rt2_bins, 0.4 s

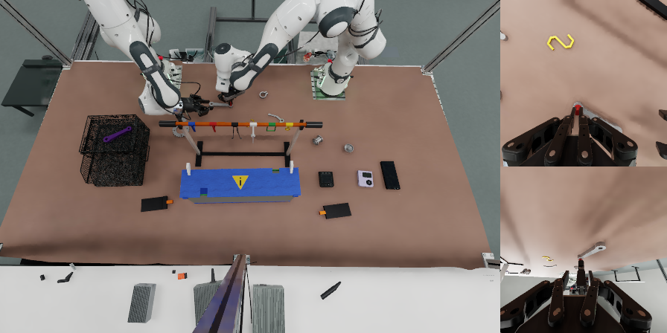R 200 -200 97, -41 72 -56, -87 -49 -1, 46. L 137 -95 36, 5 0 -100, 49 -87 3, 11. Camera 868 27 1050, -31 0 -95, -1 100 0

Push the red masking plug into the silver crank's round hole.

0 124 136 120 130 130 127 122 128 128 128 128 128 128 255
